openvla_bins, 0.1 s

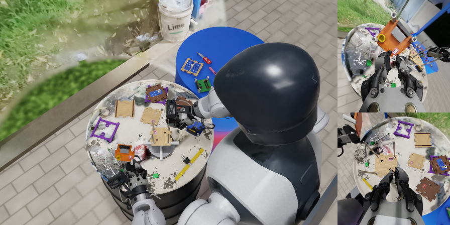R 1 47 1184, -78 35 52, -3 -85 53, 5. L -143 199 1129, -30 -74 60, 77 -56 -31, 11. Camera 1192, 0 -52 -86

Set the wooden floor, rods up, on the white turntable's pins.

128 129 129 128 127 128 0 128 128 128 128 128 128 0
